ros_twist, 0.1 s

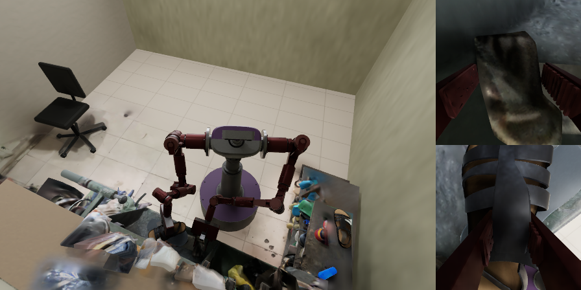R 517 -403 97, 18 -18 -97, -90 -43 -9, 26. L 588 -189 27, 71 -25 -66, -24 -96 10, 66. Base. Camera 963 -58 1516, -62 -3 -79, -6 100 0

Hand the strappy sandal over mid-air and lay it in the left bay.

right_twist: {linear: {x: 0.000, y: 0.000, z: 0.000}, angular: {x: 0.00, y: 0.00, z: 0.00}}
right_gripper: {position: 0.000}
left_twist: {linear: {x: -0.001, y: -0.008, z: 0.012}, angular: {x: -0.02, y: -0.01, z: -0.01}}
left_gripper: {position: 0.043}
cmd_vel: {linear: {x: 0.000, y: 0.000}, angular: {z: 0.00}}
